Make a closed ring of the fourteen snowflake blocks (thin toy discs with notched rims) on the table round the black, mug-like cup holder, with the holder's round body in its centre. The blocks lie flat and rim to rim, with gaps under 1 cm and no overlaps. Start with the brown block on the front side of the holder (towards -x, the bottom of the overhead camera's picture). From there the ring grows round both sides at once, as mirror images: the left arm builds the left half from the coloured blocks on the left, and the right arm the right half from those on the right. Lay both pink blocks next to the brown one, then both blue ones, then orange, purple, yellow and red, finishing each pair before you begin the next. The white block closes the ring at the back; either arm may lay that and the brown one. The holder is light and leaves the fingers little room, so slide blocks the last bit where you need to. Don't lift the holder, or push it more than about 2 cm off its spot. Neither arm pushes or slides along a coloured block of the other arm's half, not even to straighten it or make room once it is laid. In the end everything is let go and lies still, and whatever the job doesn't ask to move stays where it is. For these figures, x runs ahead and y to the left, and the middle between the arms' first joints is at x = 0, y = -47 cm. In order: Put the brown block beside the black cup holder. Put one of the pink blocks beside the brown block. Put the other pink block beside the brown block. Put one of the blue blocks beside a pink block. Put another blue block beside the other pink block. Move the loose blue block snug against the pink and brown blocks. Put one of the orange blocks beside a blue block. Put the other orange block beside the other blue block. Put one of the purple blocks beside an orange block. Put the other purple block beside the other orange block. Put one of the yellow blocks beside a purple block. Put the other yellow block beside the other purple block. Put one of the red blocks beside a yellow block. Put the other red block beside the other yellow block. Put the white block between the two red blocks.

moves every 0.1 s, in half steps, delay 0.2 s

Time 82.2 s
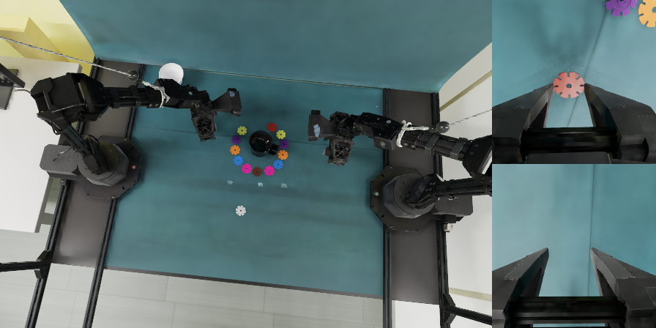C575 R563747330478598502511500599042 L477756353517599501509499400031

R504504496 L628484509499542468500
L605484507497532472500
L575490510498518480500
L556498514501506488500
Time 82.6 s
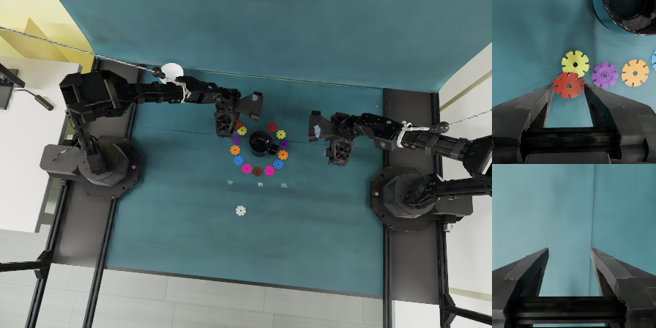C575 R564747330479598502512500599042 L498756353533594492479499402031

L540502516501500492500
L534504515501500494500
L525496509501500494500
L519486510503500494500
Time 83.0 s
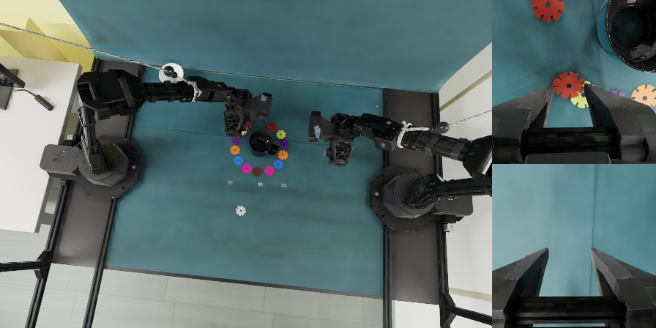C575 R564747330479598502511500599042 L503759354535593490477498403031

L517484506503500494500
L515484509503500494500
L515484505501500494500
L513484507
